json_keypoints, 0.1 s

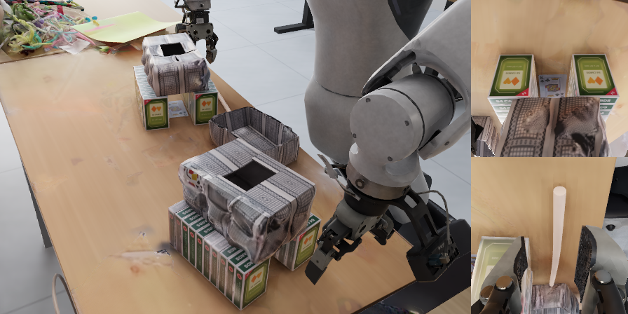R 114 -446 53, 5 28 -96, -98 19 0, 40. L 357 394 142, 3 -10 -99, 98 19 1, 121. Camera 745 679 630, -46 -67 -58, -84 53 5
{"right": {"points": [107.7, -479.9, 167.9, 143.7, -451.7, 52.9, 84.7, -440.3, 53.0]}, "left": {"points": [354.0, 406.6, 261.4, 426.3, 407.5, 142.6, 288.2, 380.7, 141.7]}}

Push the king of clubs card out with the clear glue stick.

{"right": {"points": [105.2, -474.0, 146.1, 140.2, -445.5, 31.1, 82.9, -433.7, 31.5]}, "left": {"points": [353.8, 406.9, 261.2, 426.1, 407.5, 142.4, 288.0, 381.0, 141.4]}}
